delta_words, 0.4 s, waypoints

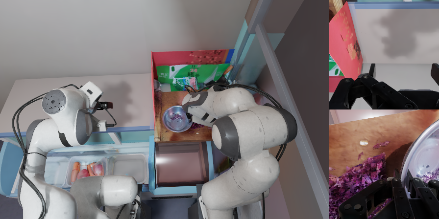R 143 1055 537, -29 96 2, -95 -29 15, 13. L -313 731 448, 0 88 48, -100 2 -3, 87. Camera 1136, -2 86 51, 100 2 0

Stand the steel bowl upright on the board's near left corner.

R left 3 down 11 near 27 tipaway 1 close 13
